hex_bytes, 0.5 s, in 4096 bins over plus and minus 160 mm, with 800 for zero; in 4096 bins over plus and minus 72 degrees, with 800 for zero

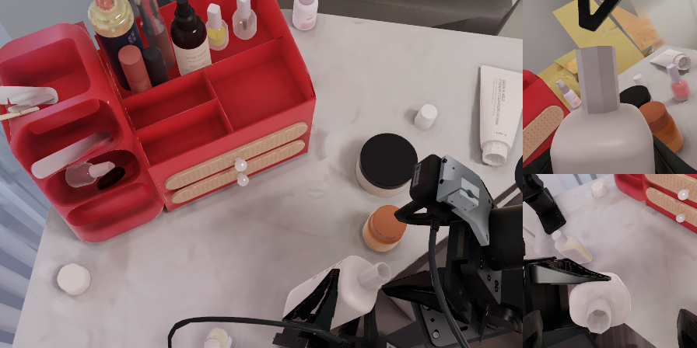R 144 599 138, -79 61 3, 26 30 92, 87. L 99 681 112, 39 2 92, 80 49 -35, 48. Camera 829, 0 94 35, 100 0 0

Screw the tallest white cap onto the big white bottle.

9F0A518FE7C370071B1C6800800800800800800F28
